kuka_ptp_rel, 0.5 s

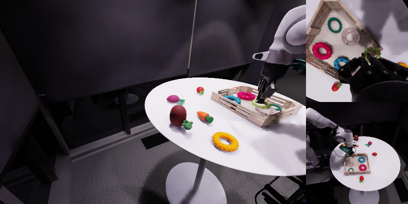R joints 4 1 -15 -137 1 137 -48, 486 -97 93, -1 2 -100, -59 81 2, 18. Camera 275 565 378, 77 -40 -49, -47 -88 -3

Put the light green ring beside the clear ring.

PTP_REL {A1 -0.20, A2 5.83, A3 0.05, A4 0.08, A5 2.84, A6 5.35, A7 -0.58}
GRIP(0.0)
